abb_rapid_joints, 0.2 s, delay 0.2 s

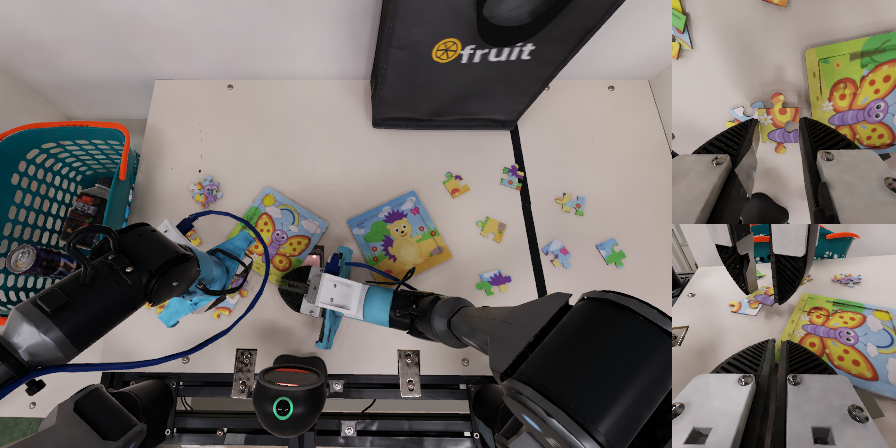R joints 41 113 -24 -37 -62 4, 194 63 21, 20 90 -38, 98 -21 1, 4. L joints -36 84 -46 2 56 -84, 195 158 39, 3 1 -100, 76 -65 2, 38. Camera 143 -26 585, 28 1 -96, 1 -100 -1
T_ROB_R: MoveAbsJ [40.9,112.7,-24.1,-36.9,-62.2,3.9], vmax, fine, tool0;
T_ROB_R: g_MoveTo 4.2;
T_ROB_L: MoveAbsJ [-36.2,83.6,-45.9,1.9,56.4,-84.3], vmax, fine, tool0;
T_ROB_L: g_MoveTo 38.5;

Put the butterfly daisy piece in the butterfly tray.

T_ROB_R: MoveAbsJ [40.9,114.0,-23.2,-37.0,-58.3,3.7], vmax, fine, tool0;
T_ROB_R: g_MoveTo 3.5;
T_ROB_L: MoveAbsJ [-35.2,98.3,-62.7,1.5,59.1,-92.0], vmax, fine, tool0;
T_ROB_L: g_MoveTo 33.3;
